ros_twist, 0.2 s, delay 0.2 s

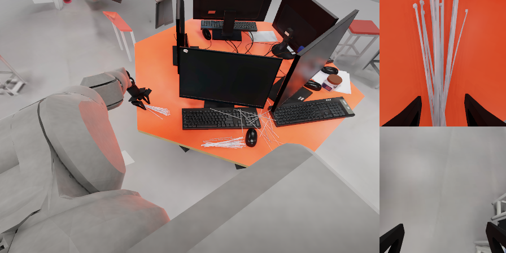R 594 -288 154, 78 -8 -63, 0 -99 13, 89. L 248 814 29, 28 -41 -87, -82 -57 0, 47. Base. Head 58 58. Camera 80 82 871, 30 47 -83, 84 -54 0

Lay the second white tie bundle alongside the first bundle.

right_twist: {linear: {x: 0.000, y: 0.000, z: 0.000}, angular: {x: 0.00, y: 0.00, z: 0.00}}
right_gripper: {position: 0.089}
left_twist: {linear: {x: 0.002, y: 0.004, z: 0.004}, angular: {x: 0.01, y: 0.01, z: 0.00}}
left_gripper: {position: 0.048}
cmd_vel: {linear: {x: 0.000, y: 0.000}, angular: {z: 0.00}}
head: {pan: 0.00, tilt: 0.00}
